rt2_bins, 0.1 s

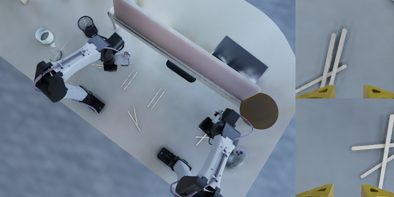R 256 -318 107, 2 1 -100, -13 -99 -1, 21. L 238 287 94, -3 0 -100, -72 -69 3, 22. Camera 124 -43 964, 9 7 -99, 58 -81 -1

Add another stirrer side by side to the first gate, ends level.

0 128 123 129 128 128 128 197 128 130 129 128 128 123 194
